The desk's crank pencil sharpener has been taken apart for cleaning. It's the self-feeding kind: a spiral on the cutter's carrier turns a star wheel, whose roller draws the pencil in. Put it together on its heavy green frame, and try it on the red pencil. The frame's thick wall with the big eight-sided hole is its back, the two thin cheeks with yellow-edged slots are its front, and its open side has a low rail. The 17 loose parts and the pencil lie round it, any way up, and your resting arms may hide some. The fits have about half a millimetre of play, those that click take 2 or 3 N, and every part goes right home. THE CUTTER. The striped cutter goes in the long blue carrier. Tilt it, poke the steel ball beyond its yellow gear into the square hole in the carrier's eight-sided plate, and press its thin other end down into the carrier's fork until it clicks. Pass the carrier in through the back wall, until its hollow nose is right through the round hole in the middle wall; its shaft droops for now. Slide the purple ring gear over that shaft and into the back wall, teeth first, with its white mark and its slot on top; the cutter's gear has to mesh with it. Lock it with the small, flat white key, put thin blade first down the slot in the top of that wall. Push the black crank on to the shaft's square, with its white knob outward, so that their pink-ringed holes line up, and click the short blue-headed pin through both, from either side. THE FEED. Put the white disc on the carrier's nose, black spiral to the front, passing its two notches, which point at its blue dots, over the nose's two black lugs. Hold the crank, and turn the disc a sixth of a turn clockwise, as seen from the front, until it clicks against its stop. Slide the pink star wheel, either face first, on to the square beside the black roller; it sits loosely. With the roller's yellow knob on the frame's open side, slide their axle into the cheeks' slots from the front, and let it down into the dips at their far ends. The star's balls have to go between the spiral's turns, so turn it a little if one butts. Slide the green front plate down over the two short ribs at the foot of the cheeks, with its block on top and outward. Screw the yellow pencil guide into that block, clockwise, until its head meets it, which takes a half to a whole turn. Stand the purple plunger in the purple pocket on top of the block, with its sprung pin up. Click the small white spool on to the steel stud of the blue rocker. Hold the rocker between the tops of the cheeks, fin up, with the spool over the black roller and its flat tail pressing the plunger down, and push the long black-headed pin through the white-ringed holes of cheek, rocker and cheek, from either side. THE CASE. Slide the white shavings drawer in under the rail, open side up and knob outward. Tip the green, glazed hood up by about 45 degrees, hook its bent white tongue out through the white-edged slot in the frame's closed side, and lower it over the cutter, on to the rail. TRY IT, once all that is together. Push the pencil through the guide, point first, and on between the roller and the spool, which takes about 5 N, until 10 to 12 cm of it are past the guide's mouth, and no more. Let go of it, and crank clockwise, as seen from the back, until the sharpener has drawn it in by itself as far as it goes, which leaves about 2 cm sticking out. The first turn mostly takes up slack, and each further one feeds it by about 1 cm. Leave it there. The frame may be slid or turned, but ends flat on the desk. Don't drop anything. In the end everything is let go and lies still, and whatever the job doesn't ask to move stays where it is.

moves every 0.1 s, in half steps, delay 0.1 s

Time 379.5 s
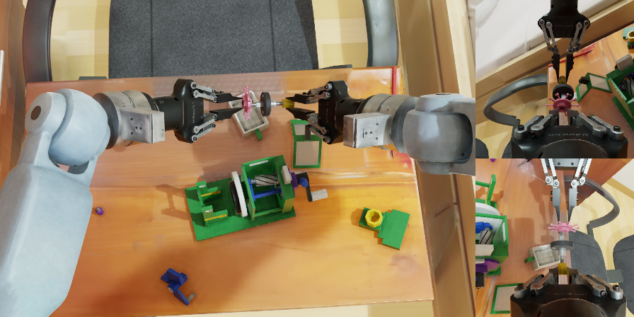C572 R521747354442570543500448585014e616626289 L505741353572559535499552414015e431696238

R490494499
R488494499
R486494499
R484492499
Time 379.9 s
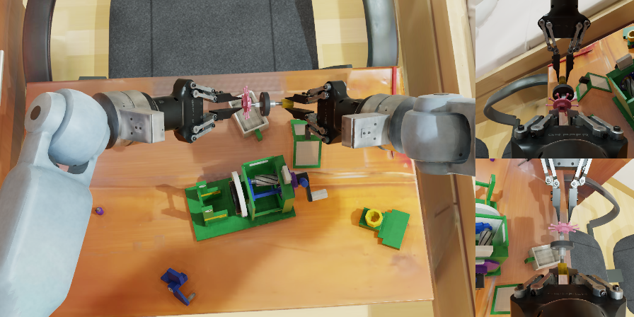C572 R521747354443570543500448585014e616626289 L504741353572559535499552415015e431696238

R484492499
R482490497
R480490497
R478490497
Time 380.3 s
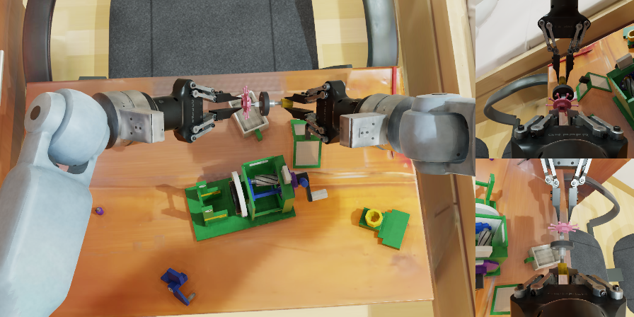C572 R521747355444570543500448585014e615626289 L504741353572559535499552414015e431696238

R476488497
R474488497
R472488494
R470486494
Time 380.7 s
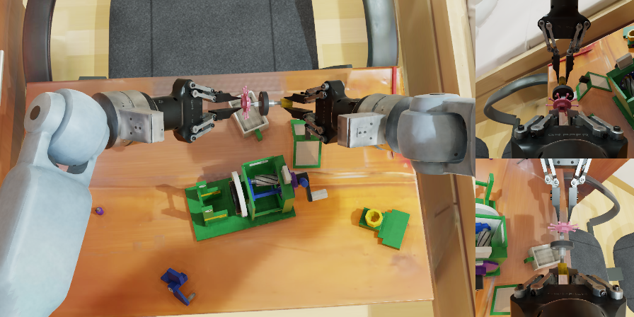C572 R521747355444571544500448585014e615626290 L504741353572559536499552414015e431696238

R470486494
R468486494 L504498498
R468486494 L504498498
R470486492 L504498498
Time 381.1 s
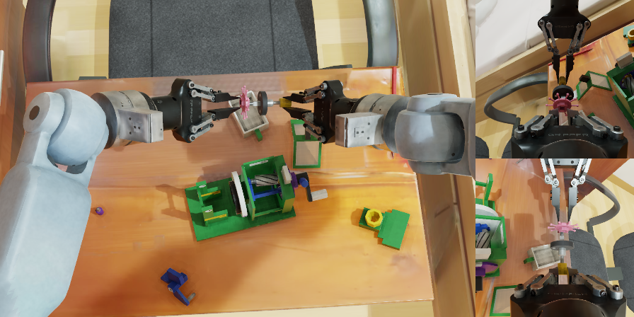C572 R520747355445571544500448585014e615627290 L504741353572560536500552414015e431696238

R470486492 L506498498
R470486492 L506498498
R472486492 L506498498
R472484492 L506496498
R472484492 L506496498
R472484492 L506496498
R470484492 L506496498
R472484492 L506496498
R472486492 L506496498
R472486492 L506496498
R472484492 L506496498
R474486493502498506490 L506496498
R476488495 L506498498
R480490493 L506498496
R482490495500496504490 L508498496
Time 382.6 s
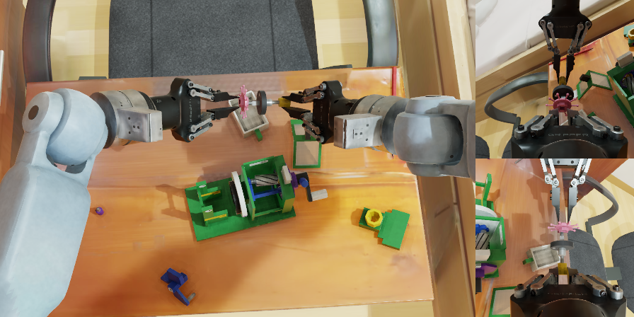C572 R520747355445570545501447585014e615627290 L503741353572560536500552414015e431696238

R484492495 L508498496
R486492495500498502490 L508498496
R490494495 L506498496
R492494496 L506498498
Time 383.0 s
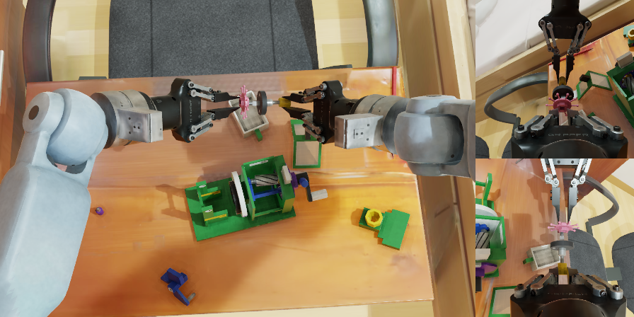C572 R520747355445570544501447585014e615627290 L504741353572560536500552414015e431696238

R492494498 L506498498
R494496498 L504498498
R494496498498498502490
R496498498
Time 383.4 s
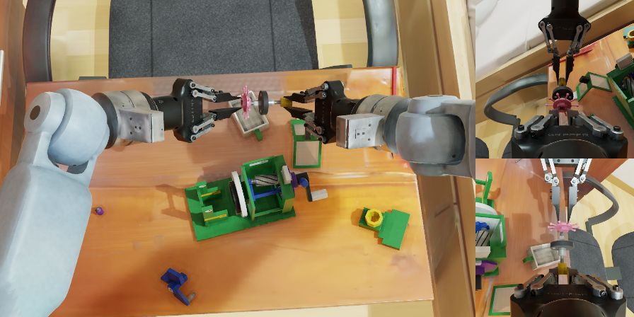C572 R521748355445570544501447585014e615627290 L504741353572559535499552414015e431696238

R496494500500496504490
R496490502502496508490
R496490500502498506490
R494494500 L496502502
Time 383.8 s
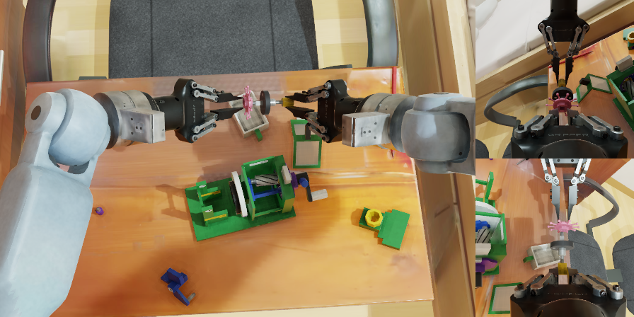C572 R521747355442569543500447585014e615627289 L505740353573559535499552415015e431696238

R492494500 L496502502
R492494498 L496504502
R494494498 L496502502
R494494498 L496502502
R494496500
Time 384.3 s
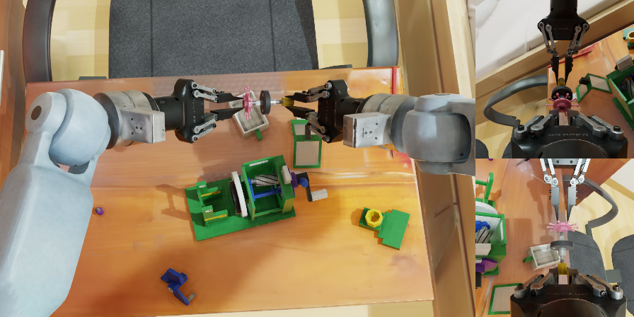C572 R521747355442569544501447585014e615627289 L505741353573559535499552415015e431696238

R494496500
R494498500
R496498498
R496498498
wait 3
R500496498
R500494496498500500490
R500496498
R508502502
R506504502
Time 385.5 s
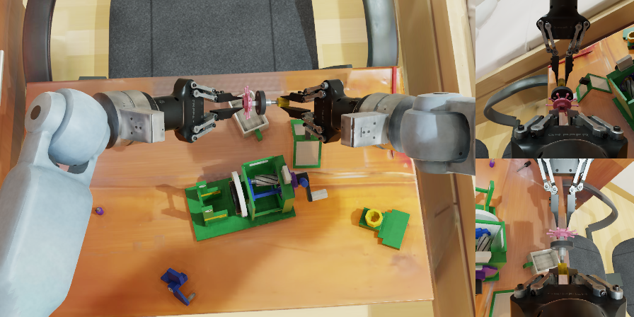C572 R519745354441568543501447585014e616626289 L505741353573559535499552415015e431696238

R504504502
R504502502
R502502502
R500502502
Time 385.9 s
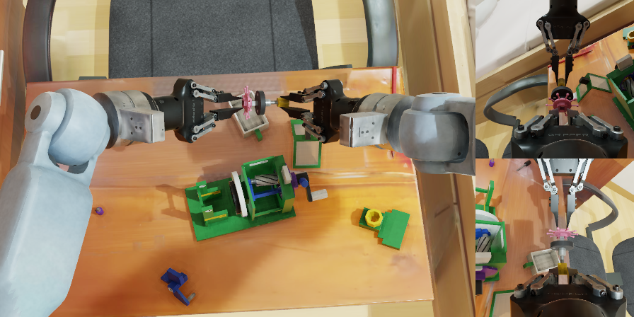C572 R519746354441569543501448585014e615626289 L505741353573559535499552415015e431696238

R498502502
R498500500
R498500500
R496500500
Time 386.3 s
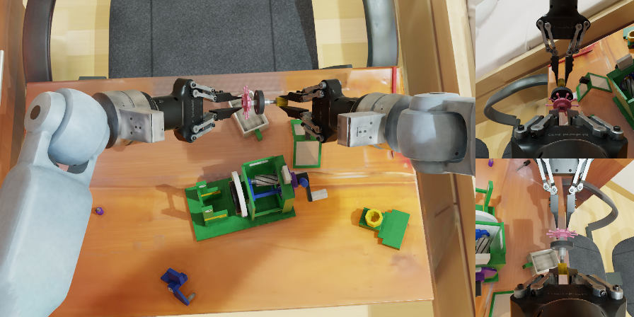C572 R518745354442569543501448585014e615626289 L505741353572559535499552415015e431696238

R496502500
R498502500
R500502500
R500502500
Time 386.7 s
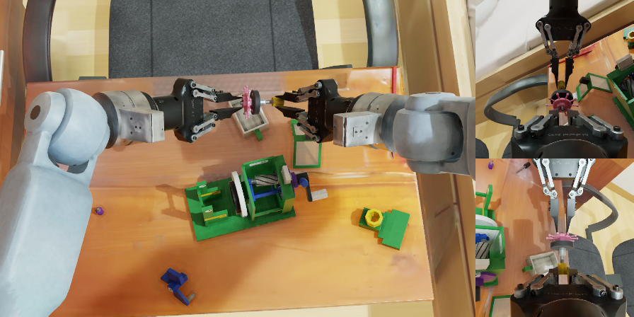C572 R517745354441569543501447585014e615627290 L505741353573559535499552415015e431696238

R500502500
R498502500
R498502500
R498502500
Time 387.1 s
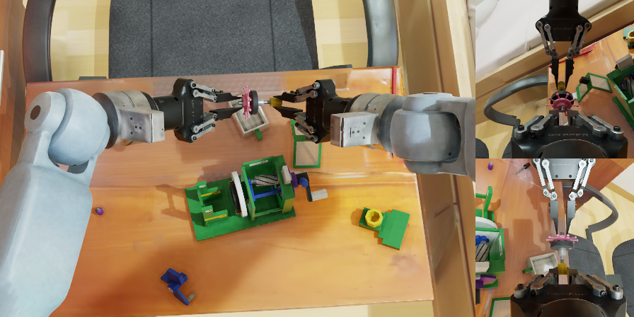C572 R516745354441569543501448585014e614627290 L505741353572559535499552415015e431696238

R496500500
hold
hold
hold
